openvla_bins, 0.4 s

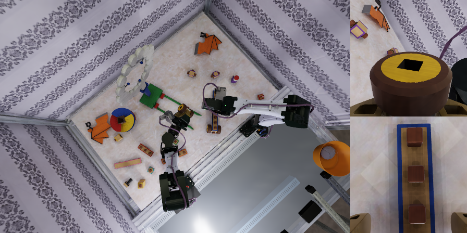R 239 -80 920, 4 -23 97, 99 11 -2, 66. L 54 -24 812, 51 -85 14, 48 15 -86, 31. Camera 950, -1 -11 -99

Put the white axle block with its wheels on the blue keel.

128 126 136 128 128 128 174 128 128 128 128 128 128 0
